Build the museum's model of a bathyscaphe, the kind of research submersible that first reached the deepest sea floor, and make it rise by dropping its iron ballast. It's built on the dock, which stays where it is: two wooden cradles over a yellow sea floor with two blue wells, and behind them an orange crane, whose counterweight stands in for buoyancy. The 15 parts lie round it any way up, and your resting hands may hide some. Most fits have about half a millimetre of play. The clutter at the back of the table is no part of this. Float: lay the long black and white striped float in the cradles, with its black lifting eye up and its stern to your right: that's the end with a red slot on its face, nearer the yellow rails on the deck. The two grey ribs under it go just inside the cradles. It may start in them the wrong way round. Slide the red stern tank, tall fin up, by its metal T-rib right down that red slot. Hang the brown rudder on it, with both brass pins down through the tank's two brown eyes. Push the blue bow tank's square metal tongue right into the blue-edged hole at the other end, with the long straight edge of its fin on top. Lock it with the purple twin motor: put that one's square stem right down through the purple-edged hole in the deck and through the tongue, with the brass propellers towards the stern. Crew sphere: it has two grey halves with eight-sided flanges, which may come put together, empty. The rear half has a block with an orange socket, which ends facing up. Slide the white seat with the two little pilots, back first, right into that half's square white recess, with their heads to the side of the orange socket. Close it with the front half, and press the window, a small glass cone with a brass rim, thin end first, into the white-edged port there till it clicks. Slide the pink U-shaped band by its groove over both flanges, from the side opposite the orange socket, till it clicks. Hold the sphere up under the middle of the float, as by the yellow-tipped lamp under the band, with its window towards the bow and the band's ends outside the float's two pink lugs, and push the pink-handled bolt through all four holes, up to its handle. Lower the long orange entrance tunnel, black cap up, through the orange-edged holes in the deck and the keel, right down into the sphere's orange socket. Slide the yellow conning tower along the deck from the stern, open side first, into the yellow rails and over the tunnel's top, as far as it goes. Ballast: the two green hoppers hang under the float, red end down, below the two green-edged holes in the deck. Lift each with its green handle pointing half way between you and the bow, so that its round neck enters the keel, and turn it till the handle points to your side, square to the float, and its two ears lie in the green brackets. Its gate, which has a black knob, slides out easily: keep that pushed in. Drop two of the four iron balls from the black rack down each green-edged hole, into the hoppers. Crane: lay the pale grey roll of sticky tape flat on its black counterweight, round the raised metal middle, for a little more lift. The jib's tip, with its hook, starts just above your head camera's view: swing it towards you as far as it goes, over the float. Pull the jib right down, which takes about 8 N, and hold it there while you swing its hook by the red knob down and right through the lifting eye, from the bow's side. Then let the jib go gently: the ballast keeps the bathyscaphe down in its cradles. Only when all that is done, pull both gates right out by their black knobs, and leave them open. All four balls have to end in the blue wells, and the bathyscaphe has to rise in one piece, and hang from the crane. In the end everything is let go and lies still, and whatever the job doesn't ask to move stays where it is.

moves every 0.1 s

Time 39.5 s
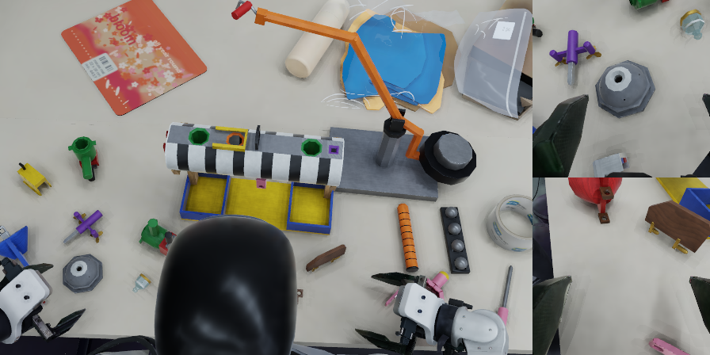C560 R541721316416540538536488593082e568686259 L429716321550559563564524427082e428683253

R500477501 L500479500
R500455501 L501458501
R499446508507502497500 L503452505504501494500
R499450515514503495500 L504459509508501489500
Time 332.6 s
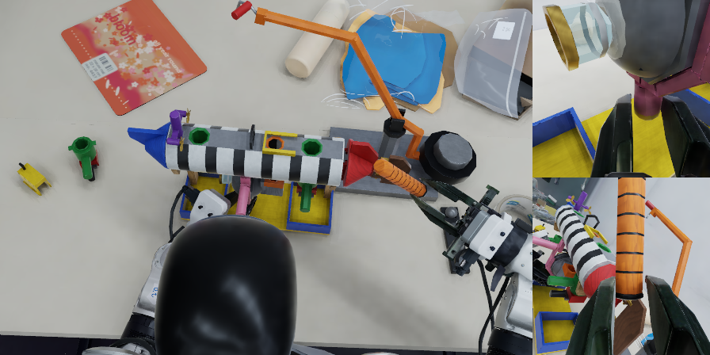C560 R550665339418487556553443563019e571686274 L499713361563512577577504437018e456707283

R491491509509498489500
R496498504503499495500
R498501501
hold
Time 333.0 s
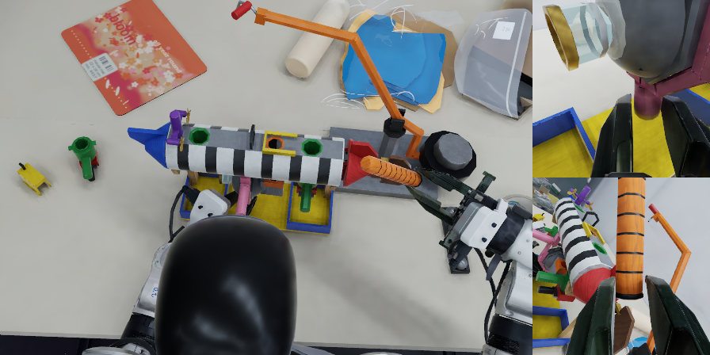C560 R549664341417491555548436561019e572685277 L499713361563512577577504437018e456707283

hold
hold
hold
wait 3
R495494505506499495500
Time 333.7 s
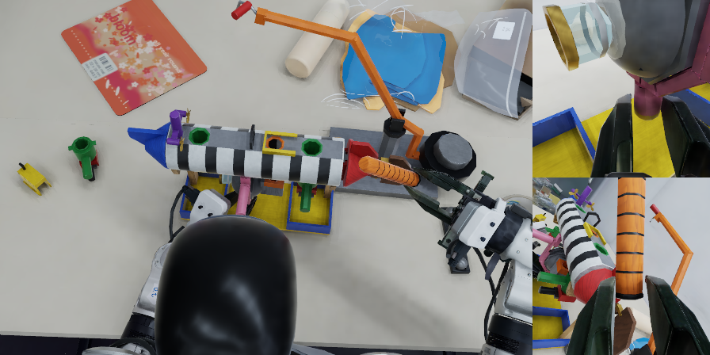C560 R548663341417491554547435560019e572684278 L499713361563512577577504437018e456707283

R490488509511497489500
R488487513514497484500
R487491513514497482500
R487492512514498482500
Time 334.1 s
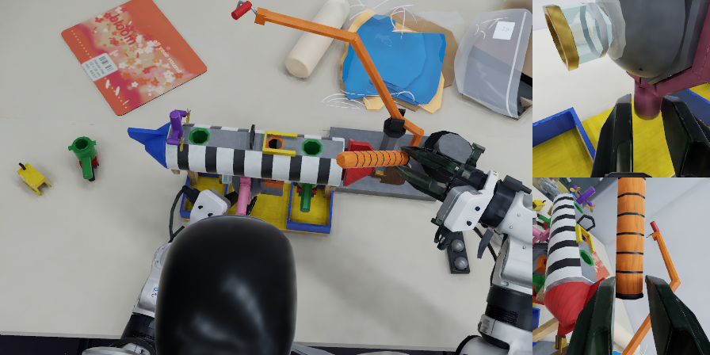C560 R544657345413496549531418549019e573681286 L499713361563512577577504437018e456707283

R487493512513498482500e503483518
R487493512513498482500e503481517
R487493512514497483500
R487493512514497484500
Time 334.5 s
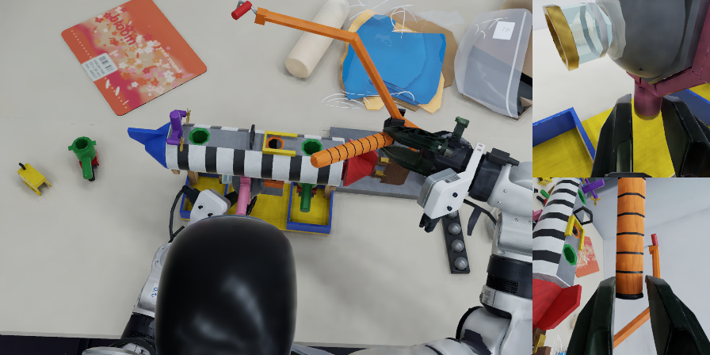C560 R539653349412505546513407535019e573676292 L499713361563512577577504437018e456707283

R487495512513497483500
R487496511513498482500
R487497511513498482500e498479515
R488498511513498482500e498478513
